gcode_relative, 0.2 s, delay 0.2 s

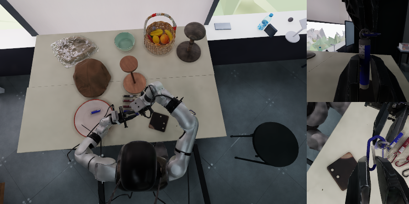R 267 7 192, -32 39 -86, 79 61 -2, 11. L 262 42 150, 23 -94 26, -97 -23 2, 12. Camera 62 -43 989, 30 -1 -95, -1 -100 1

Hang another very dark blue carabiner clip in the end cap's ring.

T1 G91 G1 X-0.1 Y0.2 Z0.1 A0.1 B0.0 C0.2 S22.0
T2 G91 G1 X0.0 Y0.0 Z0.0 A0.0 B0.0 C0.0 S0.0
